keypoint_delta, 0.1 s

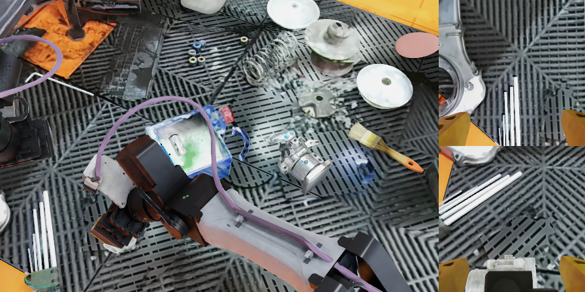R -143 735 341, -65 72 26, 38 1 93, 70. L -296 661 401, -12 92 37, 96 0 29, 73. Camera 854, 4 84 54, 100 -5 0

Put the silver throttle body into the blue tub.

R495518499501505496507505503 L501501501504500502496500499
